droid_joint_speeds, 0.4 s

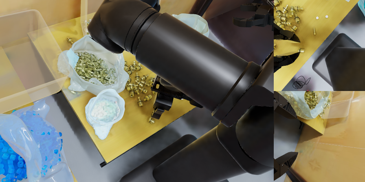R joints 17 -10 -39 -110 10 26 63, 376 -450 192, 77 29 -56, 36 -93 1, 94. L joints -87 16 -140 -122 24 46 -19, 202 63 60, -7 -6 -100, -64 77 -1, 29. Camera 51 522 884, 26 -46 -85, -56 -79 25

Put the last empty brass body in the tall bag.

[0.00, 0.00, 0.00, 0.00, 0.00, 0.00, 0.00, 0.00, 0.02, -0.01, -0.10, 0.01, -0.20, -0.06, -0.05, 0.69]
